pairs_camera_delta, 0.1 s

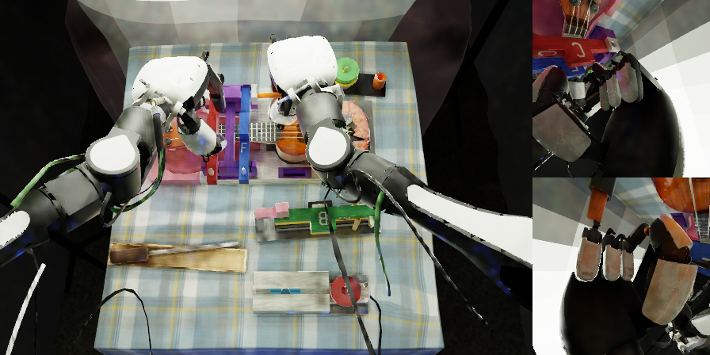R 16 -127 903, -63 14 77, -3 98 -20, 6, tips 41 90 67, 44 64 77, 26 79 3, 39 82 -12, 57 74 -22. L -72 -80 852, 69 28 67, 0 -92 38, 42, tips 22 -106 82, 23 -43 87, 19 -76 14, 35 -76 4, 52 -75 -7. Camera 869, -3 -34 -94

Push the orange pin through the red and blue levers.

R: position x=-9 y=+0 z=+0 rotation rx=+0.1 ry=+0.1 rz=-0.1 grip=-6 thumb thumb_x=+0 thumb_y=+0 thumb_z=+0 index index_x=+0 index_y=+0 index_z=+0 | L: position x=-14 y=-1 z=+6 rotation rx=-0.2 ry=-0.4 rz=-0.4 grip=+6 thumb thumb_x=+0 thumb_y=+0 thumb_z=+0
